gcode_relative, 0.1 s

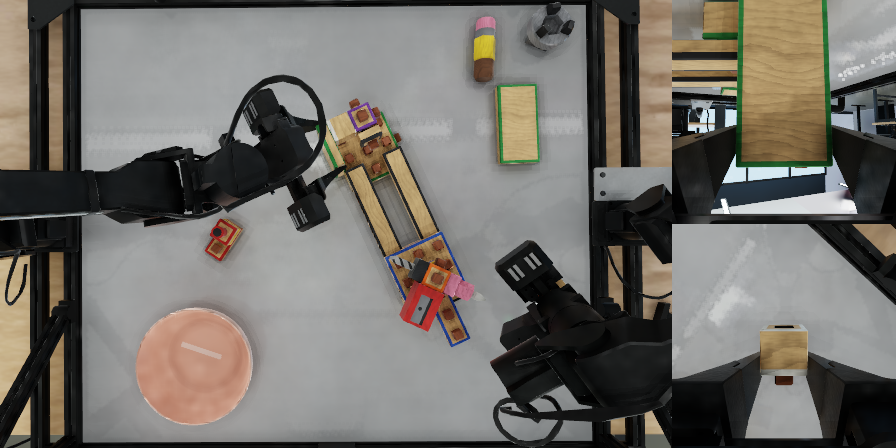R -101 -310 75, 16 -20 -97, -77 -63 0, 31. L 108 7 108, 36 -79 -50, 91 41 1, 63. Camera -5 -6 716, 1 1 -100, -1 -100 -1

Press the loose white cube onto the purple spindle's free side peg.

T1 G91 G1 X-0.1 Y0.5 Z0.0 A-0.1 B-0.1 C0.2 S0.0
T2 G91 G1 X0.0 Y0.0 Z0.0 A0.0 B0.0 C0.0 S22.3
